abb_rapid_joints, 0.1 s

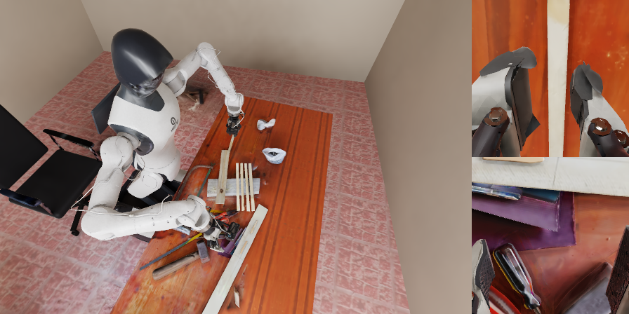R joints -13 -18 15 -104 -6 37 55, 503 -370 130, 53 -4 -85, -8 -100 0, 78. L joints -31 -14 51 -113 36 -41 -36, 315 330 50, 3 -20 -98, -99 -11 -1, 22. Camera 654 -681 1170, -19 59 -79, 95 30 0
T_ROB_R: MoveAbsJ [-12.8,-18.2,15.3,-103.6,-6.3,36.7,54.6], vmax, fine, tool0;
T_ROB_R: g_MoveTo 78.2;
T_ROB_L: MoveAbsJ [-31.0,-13.9,50.9,-113.1,36.1,-40.7,-36.4], vmax, fine, tool0;
T_ROB_L: g_MoveTo 22.0;

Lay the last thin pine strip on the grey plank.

T_ROB_R: g_MoveTo 78.7;
T_ROB_L: MoveAbsJ [-27.5,-16.3,51.6,-111.3,38.8,-38.1,-32.7], vmax, fine, tool0;
T_ROB_L: g_MoveTo 24.8;
